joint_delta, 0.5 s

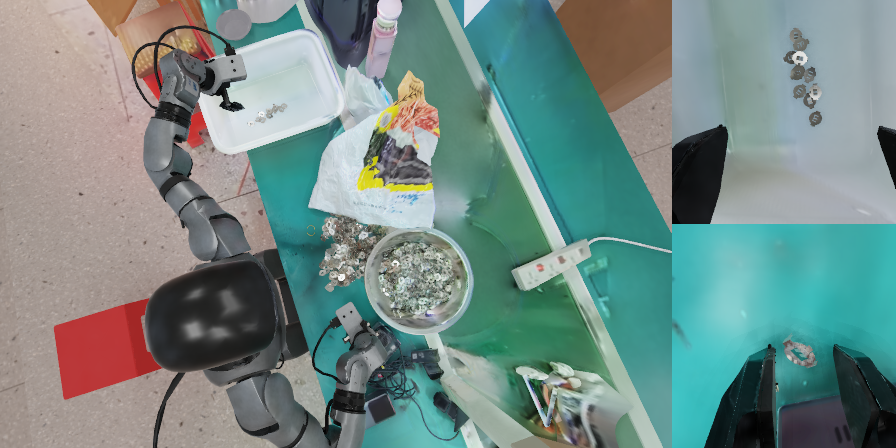R joints -39 -55 59 -26 -12 43 63, 189 -125 13, -6 17 -98, 96 27 -1, 31. L joints 51 74 70 35 -15 24 -71, 68 525 171, 43 18 -89, -2 -98 -21, 79. Camera 173 9 875, 5 17 -98, 96 -29 0

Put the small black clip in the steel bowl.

R500502501505499496499499 L500500500500500500500501
